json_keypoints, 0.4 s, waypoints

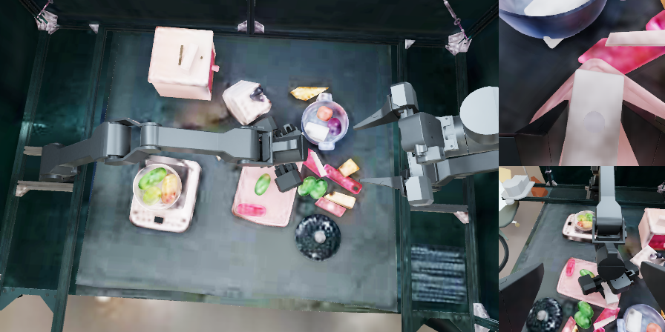R -19 -213 364, -8 82 -56, 100 9 -1, 86. L 53 -121 26, 20 -44 -88, -91 -41 0, 39. Camera -157 -26 925, 19 0 -98, 3 -100 0
{"right": {"points": [-10.0, -311.8, 432.0, -72.1, -217.7, 365.0, 33.3, -208.6, 363.7]}, "left": {"points": [29.6, -68.2, 131.4, 26.5, -133.3, 26.4, 80.3, -109.0, 26.3]}}

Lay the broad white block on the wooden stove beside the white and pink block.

{"right": {"points": [-10.1, -311.8, 431.8, -72.2, -217.6, 364.9, 33.4, -208.5, 363.5]}, "left": {"points": [24.4, -50.2, 236.2, 24.7, -124.7, 138.6, 71.9, -103.9, 136.5]}}
